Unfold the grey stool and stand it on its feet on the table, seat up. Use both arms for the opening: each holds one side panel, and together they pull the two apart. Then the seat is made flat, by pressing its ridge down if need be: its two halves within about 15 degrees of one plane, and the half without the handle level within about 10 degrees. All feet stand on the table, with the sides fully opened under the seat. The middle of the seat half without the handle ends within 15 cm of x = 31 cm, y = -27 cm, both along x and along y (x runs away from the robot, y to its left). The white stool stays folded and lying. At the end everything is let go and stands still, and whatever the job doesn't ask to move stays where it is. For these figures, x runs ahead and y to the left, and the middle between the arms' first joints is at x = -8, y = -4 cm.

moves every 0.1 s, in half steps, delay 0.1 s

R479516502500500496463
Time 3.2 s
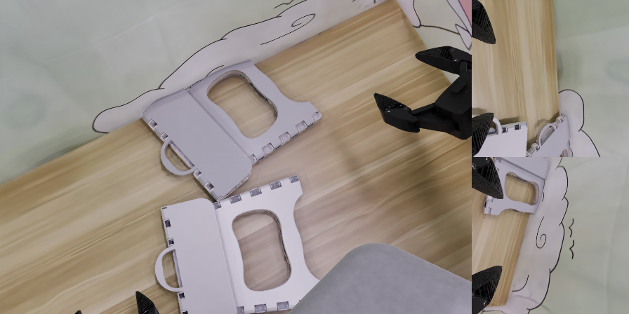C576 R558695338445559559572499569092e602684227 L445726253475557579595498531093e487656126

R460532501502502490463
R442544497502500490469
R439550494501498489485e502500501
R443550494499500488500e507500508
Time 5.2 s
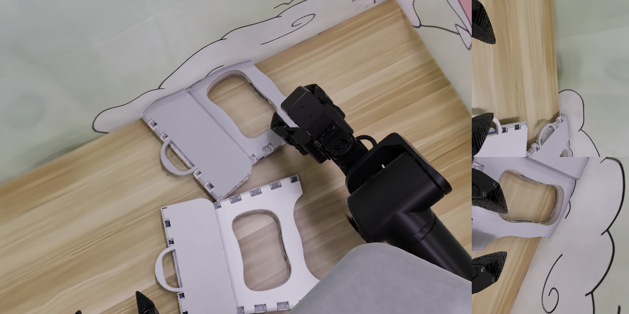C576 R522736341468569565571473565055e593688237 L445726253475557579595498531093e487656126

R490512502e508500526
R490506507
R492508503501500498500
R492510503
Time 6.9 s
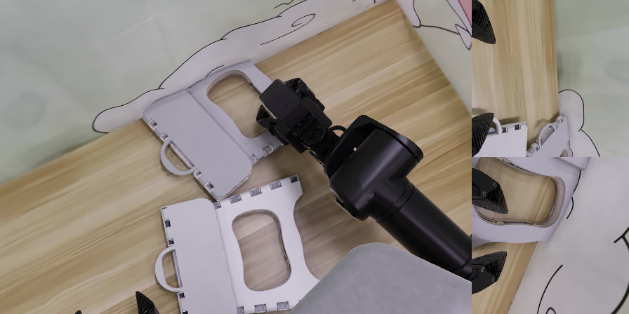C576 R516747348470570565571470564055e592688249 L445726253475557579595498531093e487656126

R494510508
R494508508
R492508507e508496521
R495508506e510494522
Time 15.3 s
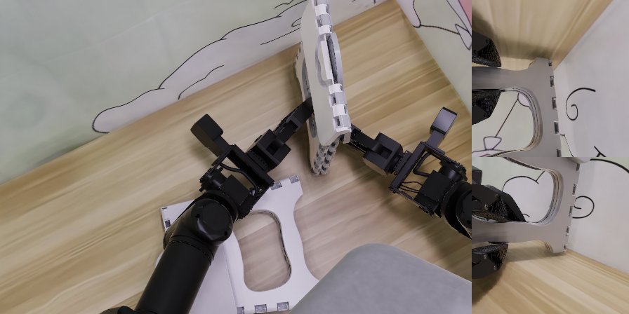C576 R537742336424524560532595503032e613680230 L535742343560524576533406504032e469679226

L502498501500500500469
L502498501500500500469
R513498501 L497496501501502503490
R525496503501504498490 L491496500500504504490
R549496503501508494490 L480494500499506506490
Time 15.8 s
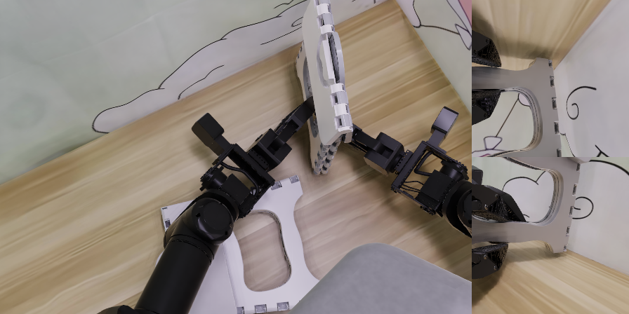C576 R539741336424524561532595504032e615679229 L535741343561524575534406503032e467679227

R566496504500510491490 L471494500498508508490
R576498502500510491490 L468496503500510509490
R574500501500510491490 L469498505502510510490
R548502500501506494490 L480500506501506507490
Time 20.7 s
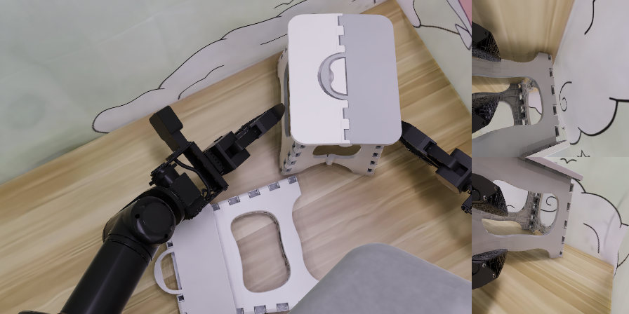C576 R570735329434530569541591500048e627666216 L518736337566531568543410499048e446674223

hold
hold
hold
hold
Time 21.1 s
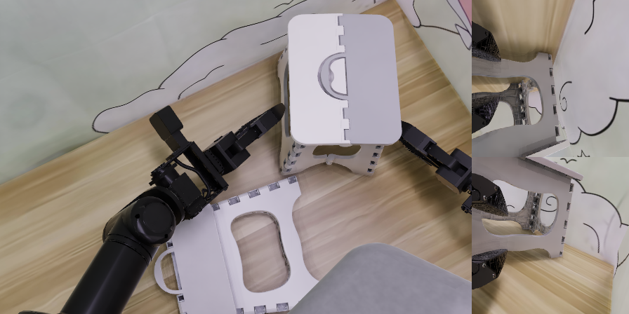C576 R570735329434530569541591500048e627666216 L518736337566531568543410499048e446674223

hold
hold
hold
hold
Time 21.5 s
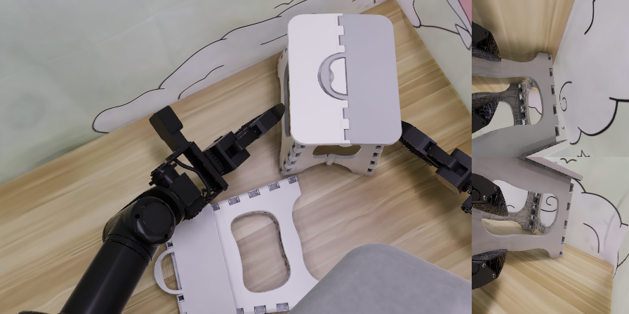C576 R570735329434530569541591500048e627666216 L518736337566531568543410499048e446674223

done
